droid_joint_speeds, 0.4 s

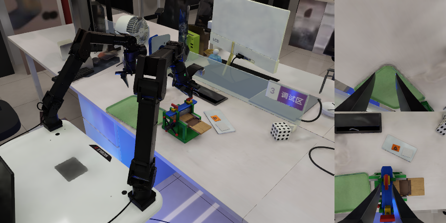R joints 25 106 100 -61 14 29, 412 -153 180, 41 -5 -91, -12 -99 0, 23. L joints -6 130 115 -74 0 -55, 442 252 62, -1 -1 -100, 75 -66 0, 40. Camera -377 -765 754, 61 57 -55, 68 -73 0

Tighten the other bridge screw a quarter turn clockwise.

[-0.12, -0.03, 0.18, -0.36, -0.44, -1.20, 0.73, 0.00, 0.00, 0.00, 0.00, 0.00, 0.00, 0.53]
